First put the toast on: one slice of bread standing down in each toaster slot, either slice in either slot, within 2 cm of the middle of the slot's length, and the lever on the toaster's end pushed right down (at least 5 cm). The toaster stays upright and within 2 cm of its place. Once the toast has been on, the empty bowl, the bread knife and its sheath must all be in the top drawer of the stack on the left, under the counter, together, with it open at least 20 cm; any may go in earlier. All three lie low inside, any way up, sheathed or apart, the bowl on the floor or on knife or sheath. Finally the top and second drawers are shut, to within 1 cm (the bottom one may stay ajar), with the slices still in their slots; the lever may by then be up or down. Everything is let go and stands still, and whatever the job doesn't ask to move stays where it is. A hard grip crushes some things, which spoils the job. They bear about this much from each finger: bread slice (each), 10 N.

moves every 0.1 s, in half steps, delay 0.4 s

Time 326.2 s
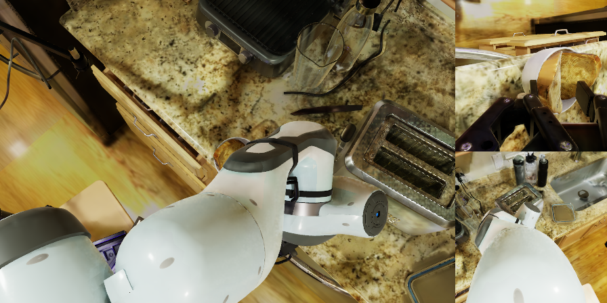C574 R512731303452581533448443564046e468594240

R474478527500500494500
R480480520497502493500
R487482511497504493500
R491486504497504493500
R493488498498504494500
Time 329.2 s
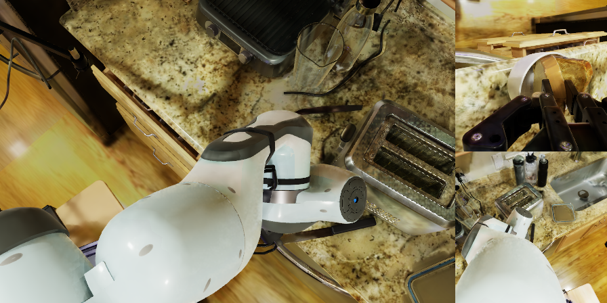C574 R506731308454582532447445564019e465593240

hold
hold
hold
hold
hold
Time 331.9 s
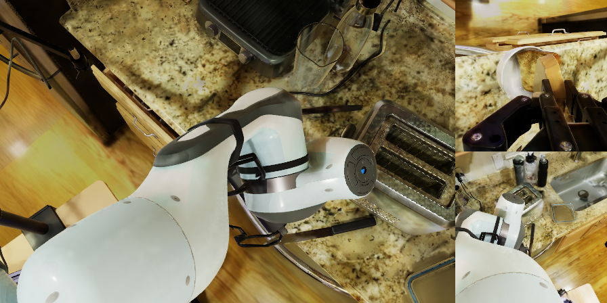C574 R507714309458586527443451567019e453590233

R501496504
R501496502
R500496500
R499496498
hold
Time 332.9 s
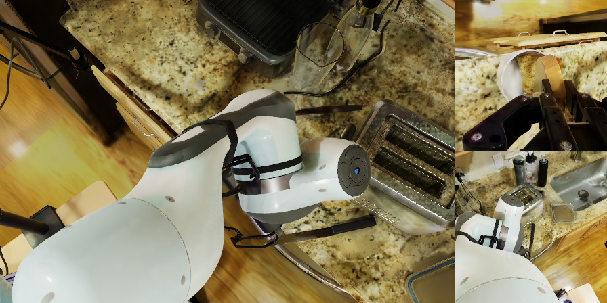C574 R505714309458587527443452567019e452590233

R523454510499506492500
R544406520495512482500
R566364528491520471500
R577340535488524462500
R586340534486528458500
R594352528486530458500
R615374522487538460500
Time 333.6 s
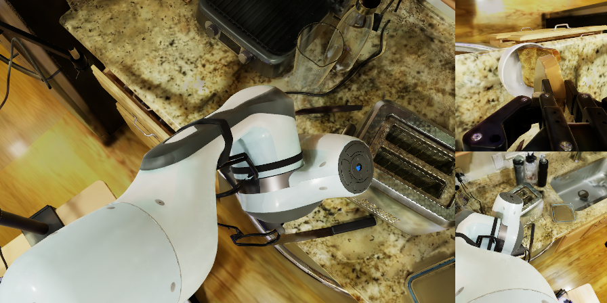C574 R509709310464589527444456570019e450589231

R635392517488544462500
R657422513492554469500
R671444512496562474500
R683480510503570484500
R693510512506576493500
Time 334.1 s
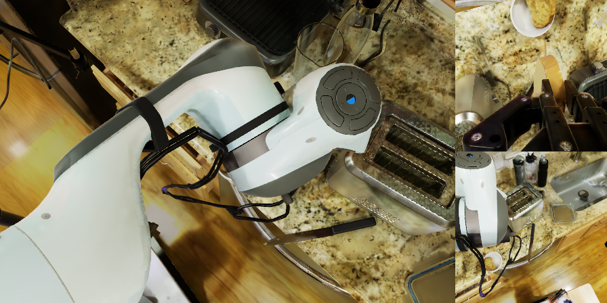C574 R526679316496597525452476584019e439589225

R696542514510580505500
R696562514512582510500
R684570516513576517500
R673570516512572519500
R658556515506562521500
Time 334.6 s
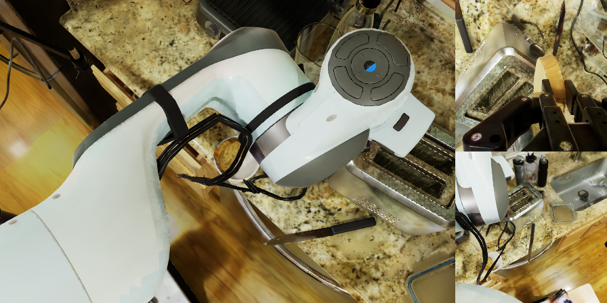C574 R554668315523595522491479597019e444589230

R646544513502556523500
R605532512498536518500
R572524509496520512500
R541520506495508508500
R524518502494502507500
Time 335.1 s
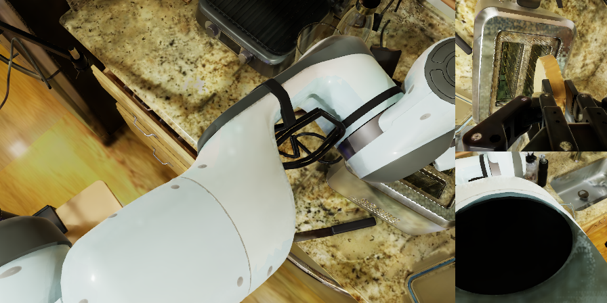C574 R582676315525595518540473587019e465593238

R516518498495500504500
R515520499495500504500
R515520501
R514518503
R511510502
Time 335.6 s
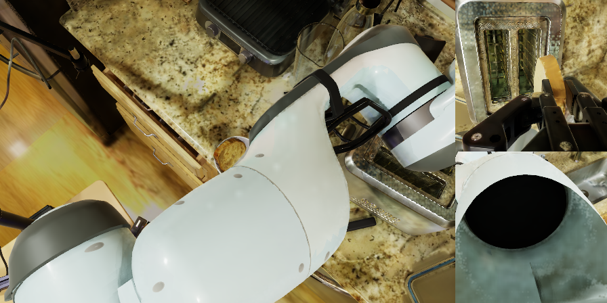C574 R591678316523596516552474582019e476597242

R507504502
hold
R497494497
R495494498
R494496496
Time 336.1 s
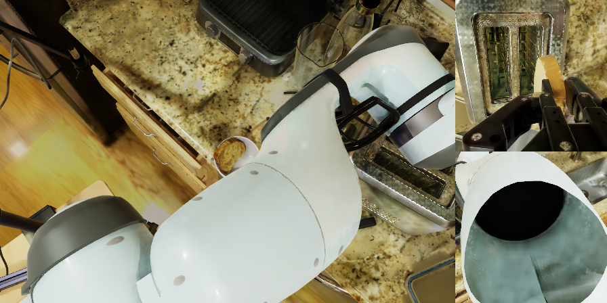C574 R593681316521597514552477582019e479598243

R494498496
R494498496
R494498496
R492498497
R492498497
R493512494
R493526492
R493550492
R496566495
R499580498
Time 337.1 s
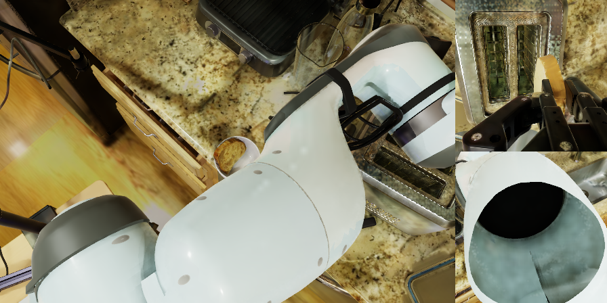C574 R593680317521597514552477582019e480599243

R504590500
R508596503
R512600504
R515592505
R515582505
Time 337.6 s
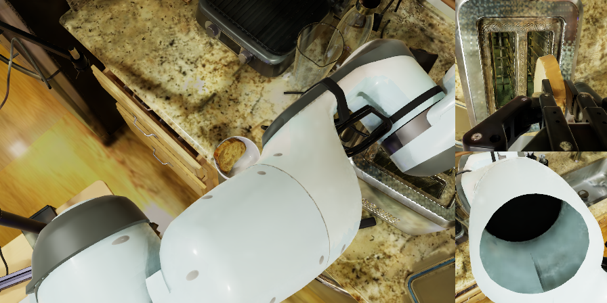C574 R591689315520597513552478582019e480599243

R517556504
R515532505
R515516505
R515510505
R515508505
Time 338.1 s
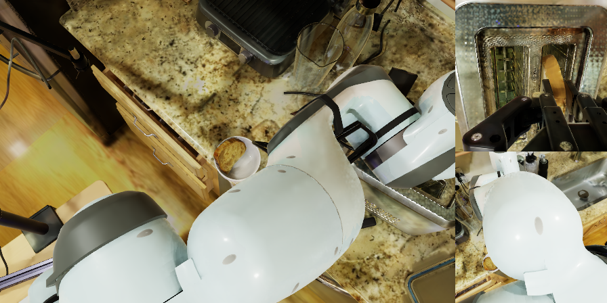C574 R590704315519597514552478583019e483601245

R515508505
R512510504
R508510505
R505508507
R502504506
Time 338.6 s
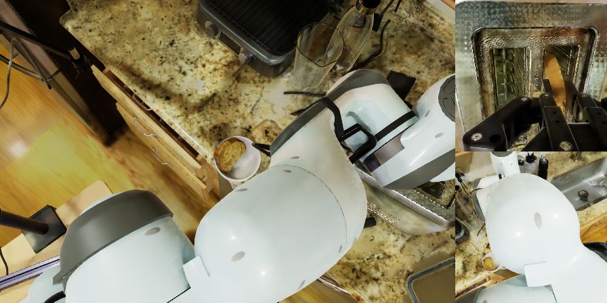C574 R591706315520597514552477582019e485602245

R502500506
hold
hold
hold
R503498501500500500506
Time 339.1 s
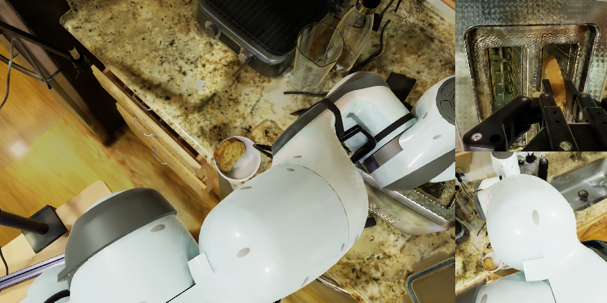C574 R592707315521597514552477582019e485602246

R503498501500500500506
R500500500500500500506
R499500498
R499502498
hold
hold
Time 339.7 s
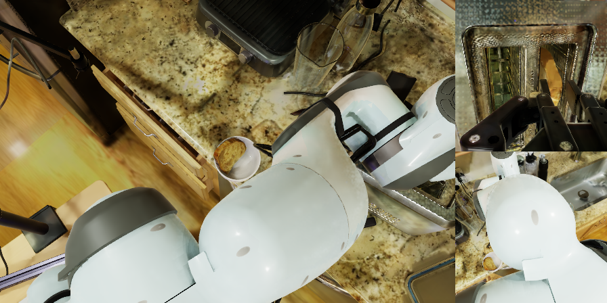C574 R592707316521597515552476582025e485603246

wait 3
R499484498
R499468498
R491418499498498501500
R484374497498494501500
R454344498495484498500
R425334501492472495500
R377378504486452490500
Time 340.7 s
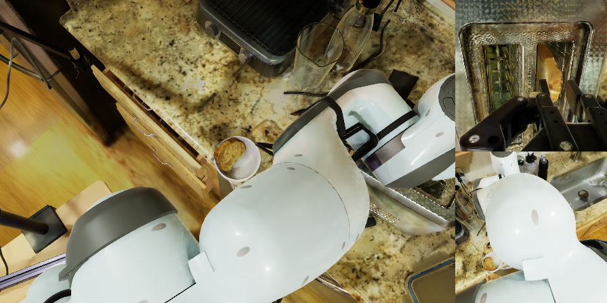C574 R593705316521597514552476582025e485602246

R343426504481438488500
R322494499476432488500
R315542491472430487500
R323574486472430487500
R334588484473432487500
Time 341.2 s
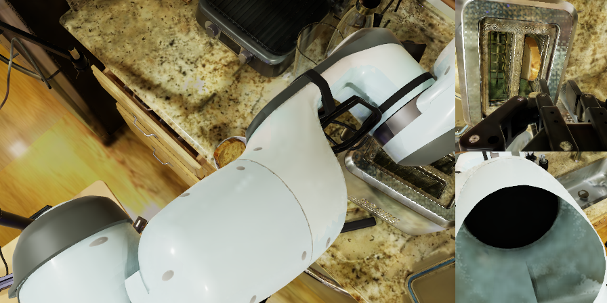C574 R586681318523596513539479589025e475597243

R341594481474434488509
R347596481472436489509
R352594481471436492509
R354592483472438494500
R354588483469438497500
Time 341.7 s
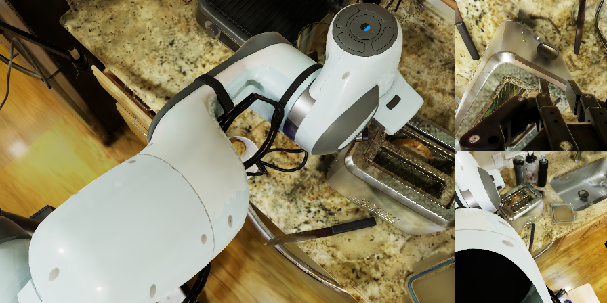C574 R556690322524597506497494600025e459591239

R354582481468438499500
R347558481461442504500
R345538480456444508500
R356530482458452507500
R370532485466458506500
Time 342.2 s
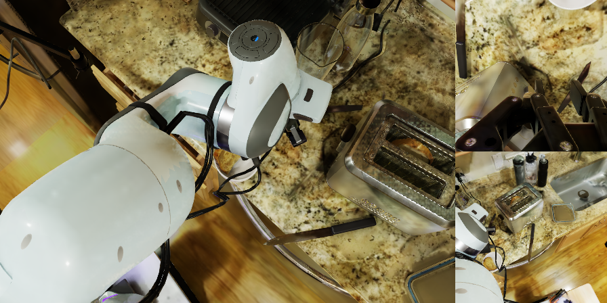C574 R529710323526597496460514591034e453591239

R403550486476464505500
R425570483482470505500
R456562480489480504500
R477544483493488505500
R488526490499494503500
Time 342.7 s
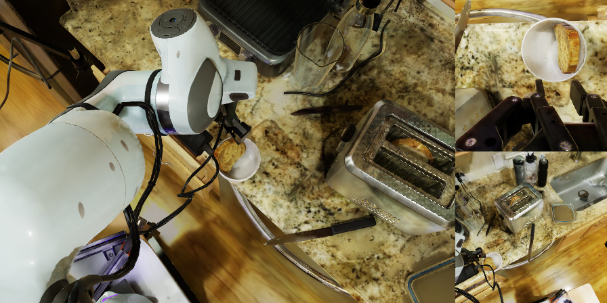C574 R502718323526595481435531569034e449591241

R493512492
R495506493
R495506493
R495506491
R496504491
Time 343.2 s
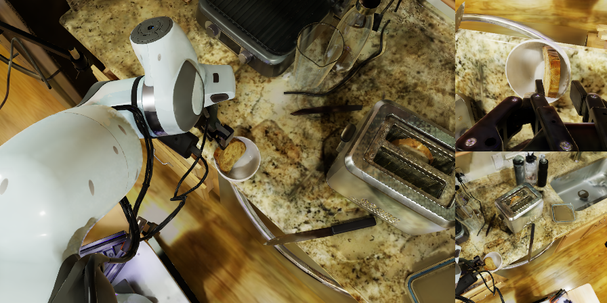C574 R495725321526594477428535560034e451592245

R497502493
R500498496
R503494497
R504494499
R506494498
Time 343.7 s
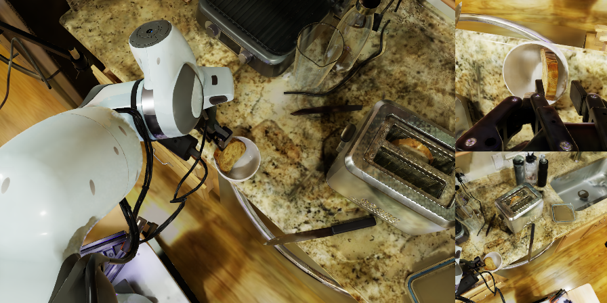C574 R494727321526594478427534560034e451592245

R504494499
R502494499
R501494497
R499496498
hold
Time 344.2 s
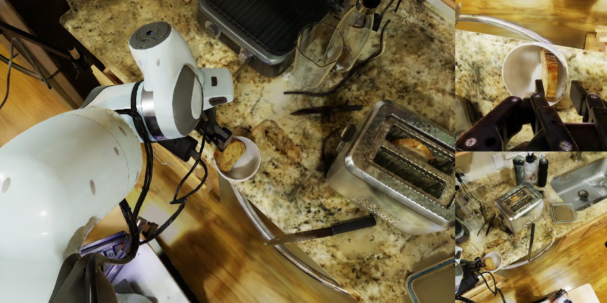C574 R494727321526594478427534560034e451592245

hold
hold
hold
hold
hold
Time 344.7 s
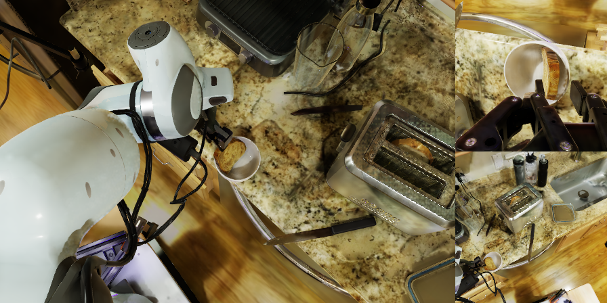C574 R494726321527594479427534560034e450591244

R503516497499496503500
R508534493499492503500
R511548489501490502500
R512560491501490502500
R511562494500496504500
R508560499
R505548507
R501538513501504504500
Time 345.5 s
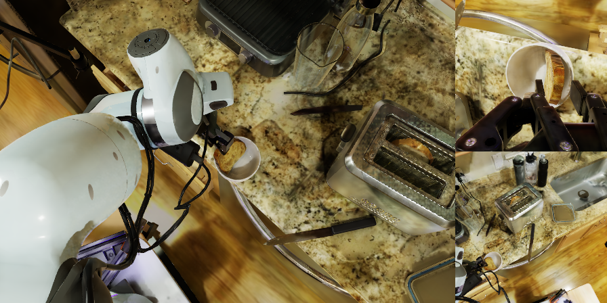C574 R495728319529594479425535556034e451591244

R499528513
R499522515
R499520513501506502479
R499520513501506502479
R499520513501504504479
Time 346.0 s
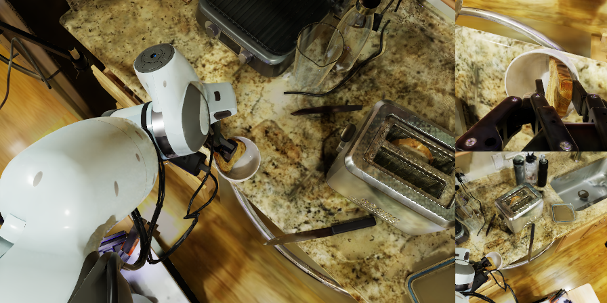C574 R497734316529594480423535553034e454592246

R501516513501502504494
R500510511
R500508506
R496506501
R496504500
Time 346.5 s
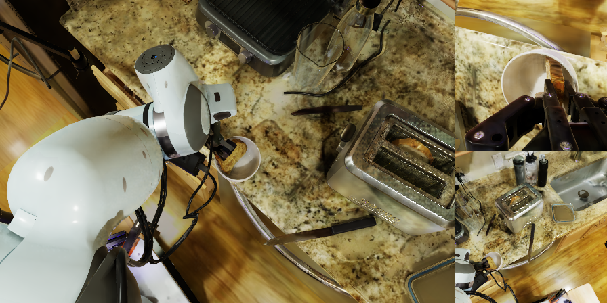C574 R497736317528594480424535555014e456593247

R497504497
R497504497
R497504497
R497504497
R497504497
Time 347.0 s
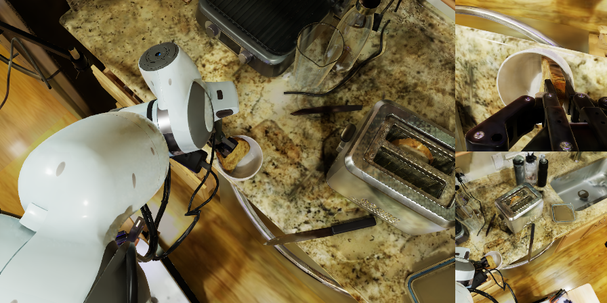C574 R497736319527594480424534555013e457593248

R497504497
R497504497
R499502496
R499502496
R499502496
R499502496
R499502496
R499502496
R499502496
R499502496
R499502496
R499478496
R499456496
R499414496
R498374494
R503324492
R505288490499498492500
R505268485501500491500
R504266481503502492500
R509274477505504496500
R512282474506508498500
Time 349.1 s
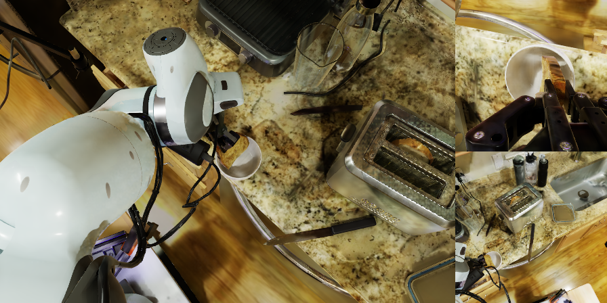C574 R497726320524595479424532556013e451592244

R528298472508518499500
R542310471512526498500
R580360469516544496500
R612404468519560493500
R635466472522574490500
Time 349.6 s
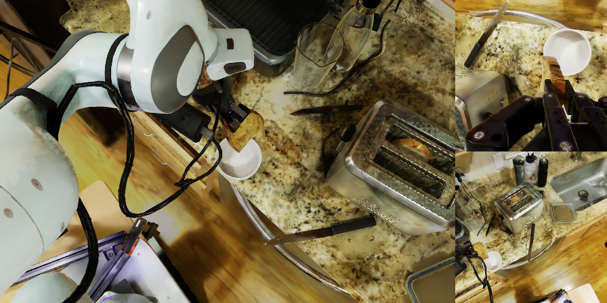C574 R503688318528594478429535561013e436590230

R645508481521578488500
R656534499520580486500
R661542512520580484500
R666528520520580486500
R669512523522580485500
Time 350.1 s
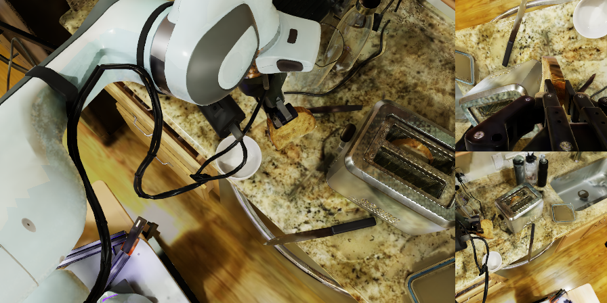C574 R523669312526594480457530585013e437590229

R671494516527576492500
R673480509529572498500
R658480487531562508500
R638484473534552515500
R602488459536544523500
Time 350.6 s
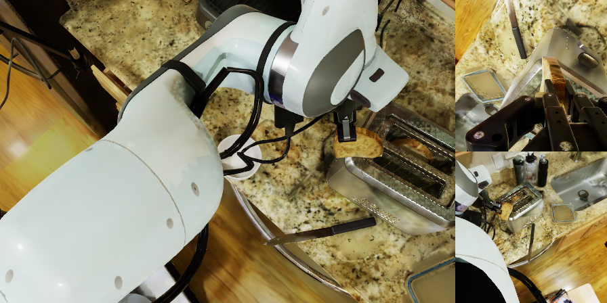C574 R555681311524595478511520597013e459592240

R576488452535538525500
R536476471526522518500
R509462495518508513500
R486454518511498507500
R476448526508494505500
